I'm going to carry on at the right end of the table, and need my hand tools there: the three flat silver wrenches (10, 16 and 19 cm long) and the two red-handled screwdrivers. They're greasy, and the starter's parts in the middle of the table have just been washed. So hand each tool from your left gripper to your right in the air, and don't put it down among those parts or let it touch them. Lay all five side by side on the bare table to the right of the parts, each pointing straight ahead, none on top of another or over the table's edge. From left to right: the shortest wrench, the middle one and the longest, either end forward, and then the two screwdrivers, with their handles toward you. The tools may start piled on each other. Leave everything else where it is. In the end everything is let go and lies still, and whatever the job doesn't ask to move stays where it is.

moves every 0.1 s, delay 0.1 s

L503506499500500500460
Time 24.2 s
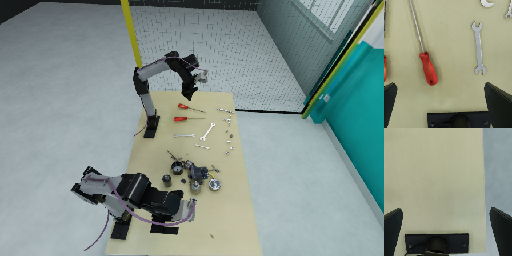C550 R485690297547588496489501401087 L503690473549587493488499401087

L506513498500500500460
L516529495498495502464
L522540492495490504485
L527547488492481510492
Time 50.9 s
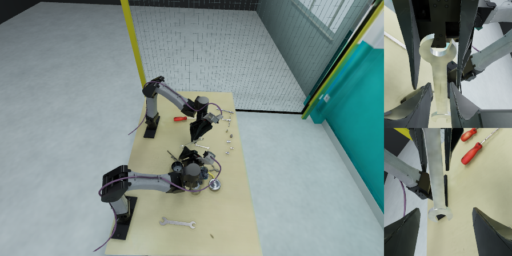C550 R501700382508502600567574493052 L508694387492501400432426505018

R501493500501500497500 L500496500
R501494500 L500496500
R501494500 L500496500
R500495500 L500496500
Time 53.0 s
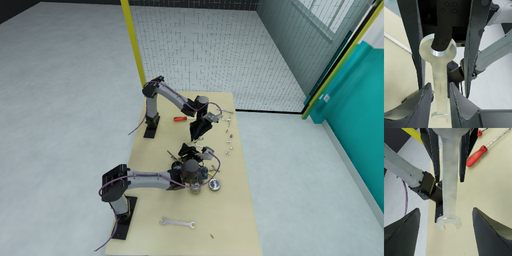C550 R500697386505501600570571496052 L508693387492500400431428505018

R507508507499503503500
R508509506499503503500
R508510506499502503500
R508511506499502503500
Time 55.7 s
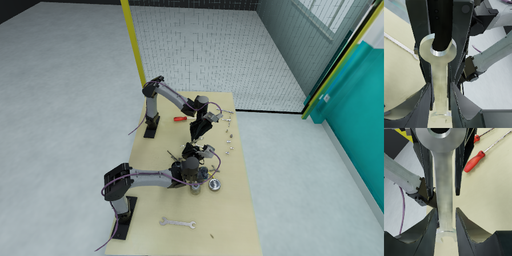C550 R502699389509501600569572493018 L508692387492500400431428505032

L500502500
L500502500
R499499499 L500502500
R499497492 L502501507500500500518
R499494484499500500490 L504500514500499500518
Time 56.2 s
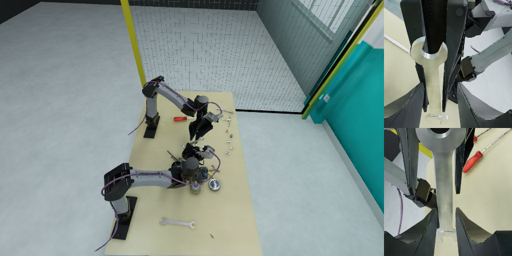C550 R502700389509501600569572493018 L508692387492500400431427506036

R507484473497508500490 L523496516503491502510
R517470462496516499490 L541493515506483505500
R524463456492524496490 L558495510511476504500
R530458456489529494490 L569502504514472501500
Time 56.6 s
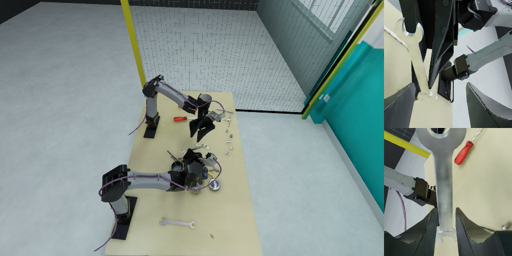C550 R504704381519511598554582480018 L511691390496505400440420499050

R529469456483529494490 L571524503520470501472
R527482454480529497490 L570541506525470503472
R520496450476526499490 L562551513530473503485
R514503447473524501490 L555554517533476502500
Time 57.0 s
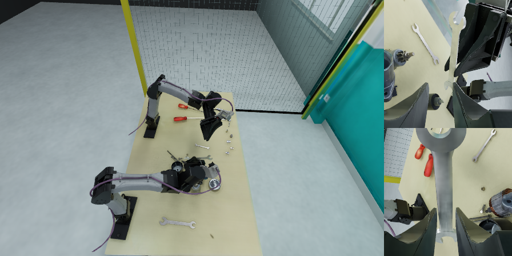C550 R510705368541536583532580449018 L526695390518527405454417468023

R505507445471520502490 L544558524536481501500
R499508445470517503490 L536561529538484502500
R492510444470512505490 L524563533539490502500
R487511444470509507490 L516564536540494503500
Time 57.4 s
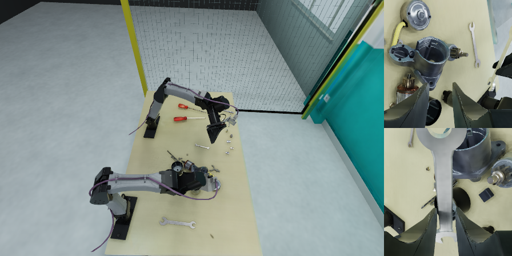C550 R506718351543570557505562421018 L535710397527560425472430434023

R483514444470506509490 L508563541541498504500
R481519445471504512490 L503561544541501505500
R479526447472501515490 L498559547541504506500
R478531449473498518490 L495557549541507508500
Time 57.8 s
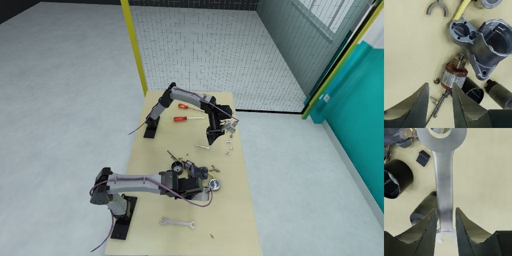C550 R494728335526592529490533406018 L532726407518587453481457412023

R481541454476496517490 L493559549539509509500
R484551459479496517490 L494561548537511509500
R489554471486497513490 L496560540530510508500
R496551480491498507490 L498557532523509506500
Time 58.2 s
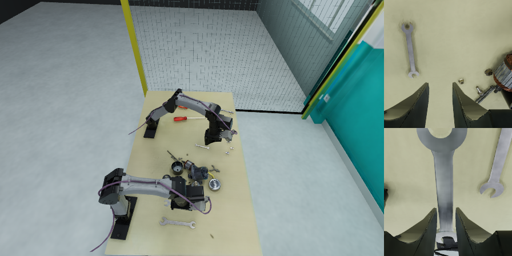C550 R485743323502600506490507401018 L528742417504599484477485404023

R501535489496500502490 L498545524516507504500
R502522493 L497538519512505503500
R504510496 L496527515509504503500
R505503497 L495520514508503504500
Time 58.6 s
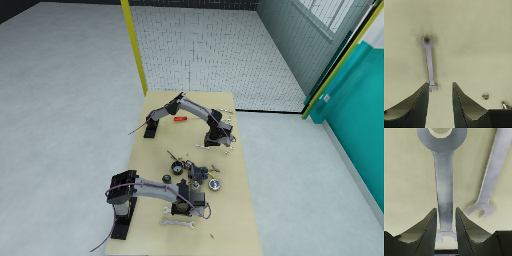C550 R483756320496600500492500400018 L528752421502600494473495404023

R505500498501501498490 L496517513507503504500
R506500498501501497490 L496516512507502503500
R506500498501502497490 L496516512507502503500
R505500499501502498490 L496516512507502503500
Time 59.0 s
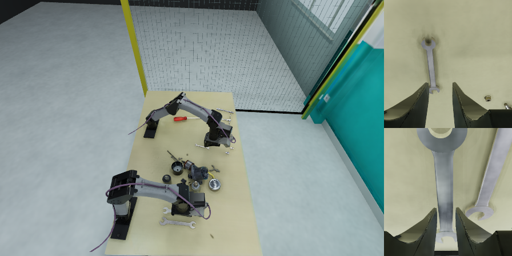C550 R484756319496600500493500400018 L528753422501600495473496404023

R503499499 L497514510506502503500
R503499500 L498510507504502502500
R503499501 L499504504
R503499501 L499500502
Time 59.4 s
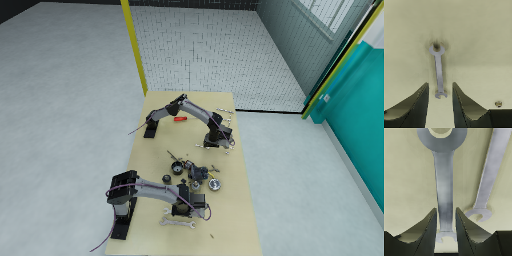C550 R484756319497600500492500400018 L527757424499600500471500404023

R502499502
R502499501
R502499501
R502499501
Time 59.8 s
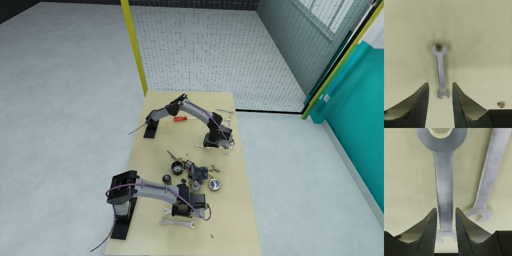C550 R484756318497600500492500400018 L527757425498600501470501405023

R502499500
R502499500
R502499500
R502499500
R502499500
R502499500
R502499501
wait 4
R500506500 L499504501499499500500
R500511500 L498509501499498500500
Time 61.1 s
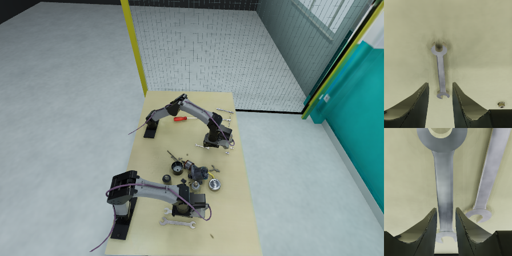C550 R485756319498600500491500400018 L527758425498600501470501405023

R498510500 L499507501
R493512500500501502490 L501503500
R491513500 L503502499499498498500
R488514499500501504490 L502503499
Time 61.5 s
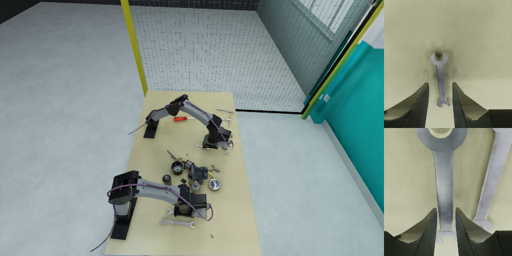C550 R488758319502600500491500400018 L526762425497600502470501405023

R486515499500500505490 L502504500
R487513499500500504490 L502503500
R488513499500500504490 L502502500
R488513499500500504490 L503503500
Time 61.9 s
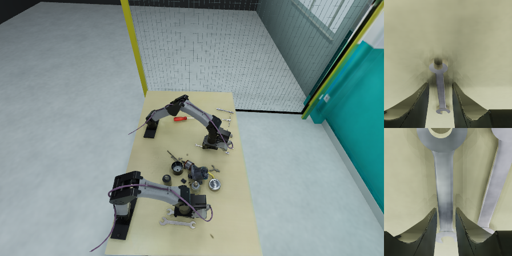C550 R488761319501600500491500400018 L526764425497600502470501405023

R488511499500500504490 L503503500
R487509499500500504490 L502503500
R488507499500500504490 L502502499
R488506499500500504490 L502502499
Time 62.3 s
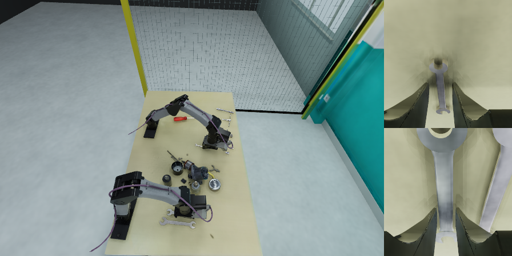C550 R488762319501600500491500400018 L526764425498600501470501405023

R488506499500500504490 L502503500
R488506499500500504490 L503502500
R490505499500500503514 L502503500500498499477
R494503499500500502512 L502503500500498499477
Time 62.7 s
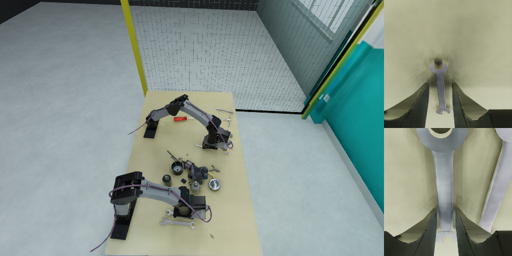C550 R486763319499600500490500400018 L526764424497600500470499404009

R497501500500500501509 L502502501500498499491
L502502502500498499492
L502502501501498499492
L502502501
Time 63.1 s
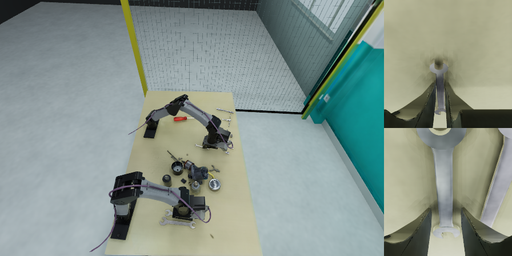C550 R485764318498600500490500400029 L526764424498600500470499404009

L502502501
L502502501
L502502501
L502502501
L502502501
L502502501
L502502501
L502502501
R499492500 L502495501
R499484500 L501487501
R500461501501500498500 L500464500499499499492
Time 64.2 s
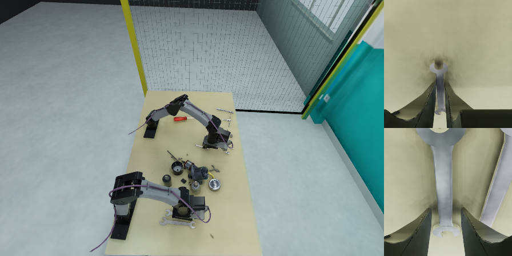C550 R483763318494600500490500400029 L526764425498600500472500404009

R507440503502501493500 L500442499498499498492
R520421513508503483500 L506422488489497491492
R528414523513505475500 L510412478482494486492
R537426536521506472516 L512413465472492484492
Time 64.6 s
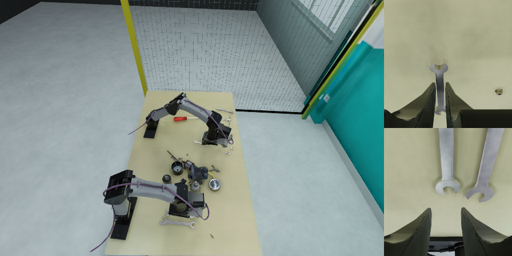C550 R482748320496600504489503401029 L524751425497600500473499404009

R542438546527506471516 L514421454464491483492
R546450553531504472509 L514434449460493485492
R547452556534502472500 L511442449458495489492
R544449558536497473500 L503449452458499493492
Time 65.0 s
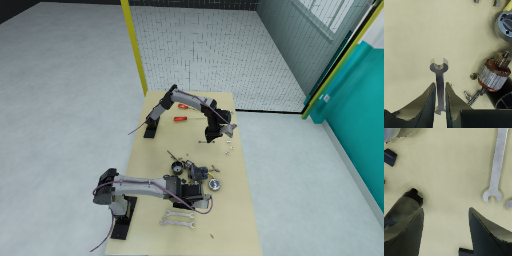C550 R495733331526593527487531406044 L532730411521592468477473406009

R536447560536494475500 L499450454458503494492
R525448560536489478500 L491446458459507495492
R515449559536485480500 L485441462459511494492
R504449555535480481500 L476439469460515494492
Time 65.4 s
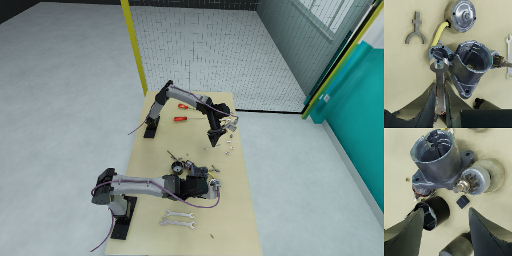C550 R514719349551561560510565425044 L538717395534563430469438428009

R495449553533477482500 L467440475462519494492
R482453549530472484500 L455446483466524494492
R473459546527469485500 L447450489469527493492
R464469542522466486500 L437459497473529492492
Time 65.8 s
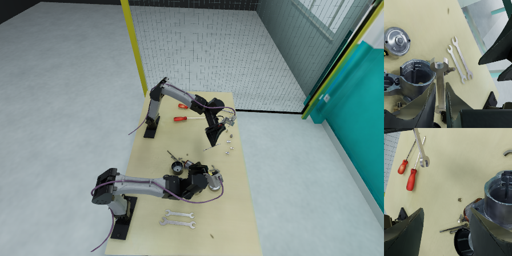C550 R516704364546524586545577454044 L531703388527527408448423462009

R457480538518465488500 L431466503477531492492
R458492536513468492500 L433476506484529494492
R461498534508472496500 L438483507489527495492
R473501529504481500500 L453489503493520497492
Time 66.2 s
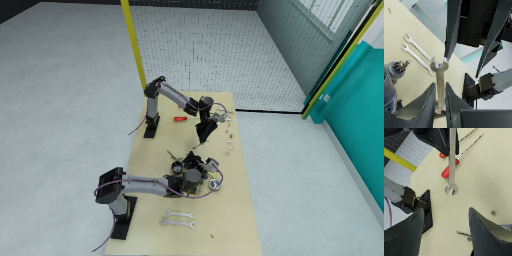C550 R507698375522504598568572482044 L517696387507505400433426491009

R484500523502489501500 L466491498496515498492
R493499514501495501500 L478492497498510500492
R497498508 L483491498499507499492
R499497504 L488492500499505499492
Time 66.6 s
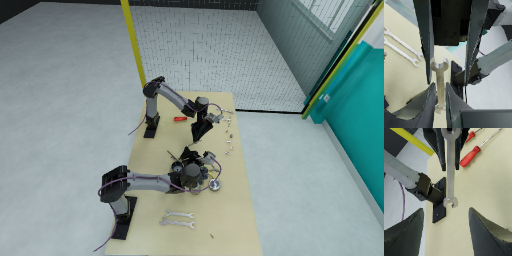C550 R502699381509502600568573492044 L510696387496501400432426502009

R499496504 L490492500499504498492
R499496504 L490492500499504498492
R499496504 L491492500499504498492
R500497503 L492492500499503498492
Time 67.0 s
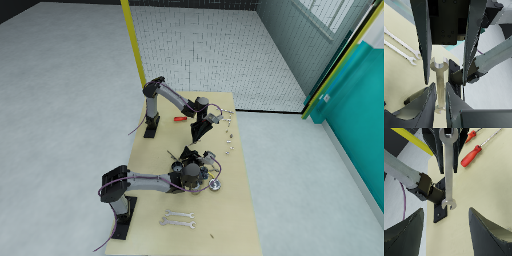C550 R502699381509502600568573493044 L509696387495501400433426503009

R501497502 L494493501500502498492
R501497501 L497496500
R501497501 L500498500
R501497500
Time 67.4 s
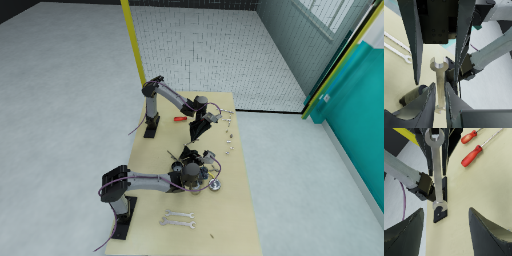C550 R501699382508502600568573493044 L507694387492500400432427505009

R501497500 L502499499
R501497500 L502499499
R501497500 L502498499
R501497500 L502498499
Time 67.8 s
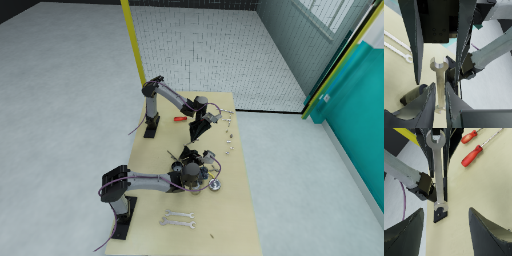C550 R501699382508501600568573493044 L506694387492501400432427505009

R501498500 L502498499
L502498500
hold
hold
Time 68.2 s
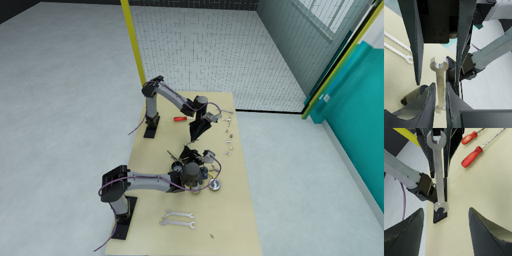C550 R501698382508501600569572493044 L507694387492500400431428505009

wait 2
R500499505
R500499510
R500500510
R501501509
R503501508
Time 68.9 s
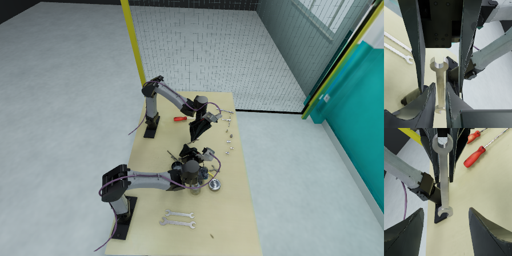C550 R500698385507501600569572495044 L507693387492500400431428505009

R503501509
R503501509
R503502506
R504501506
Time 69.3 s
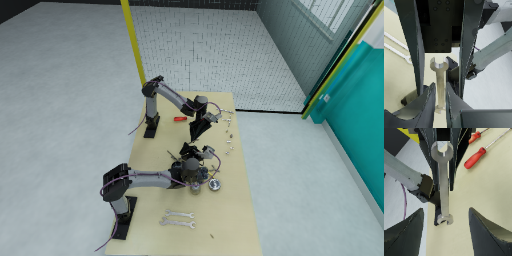C550 R501698387507501600569572495044 L507693387492500400431428505009

R503501506
R503501505
R502501503
R503501501500502500484
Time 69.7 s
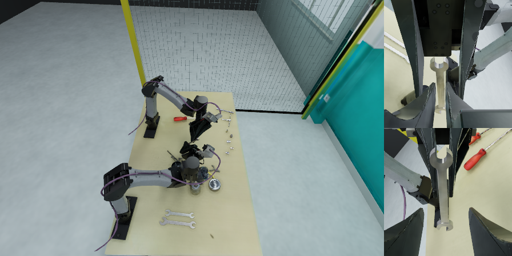C550 R501698389507501600569572494044 L507693387492500400431428505009

R502501501500502500484
R502501501500501500491
R501502501
hold
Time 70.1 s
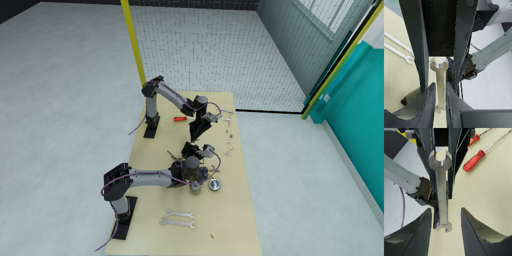C550 R501698389508501600569572494028 L507693387492500400431428505009

hold
R500501500500501501471
R500501500500500501471
R500502500500500501488
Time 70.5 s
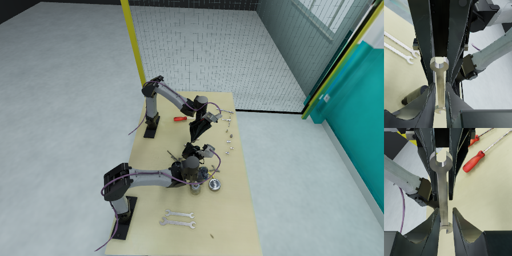C550 R501698389508501600569572494011 L507694387492500400431428505009

R500502499500501501491
R500502499500501501491
R500502499500501500491
R500503499
R500503499
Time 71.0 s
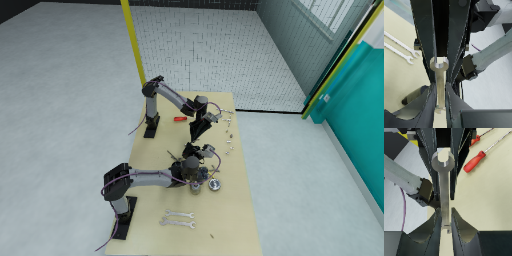C550 R501698389508501600569572494009 L507694387493500400431428505009

R500503500
R500503500
R500503499
R500503500
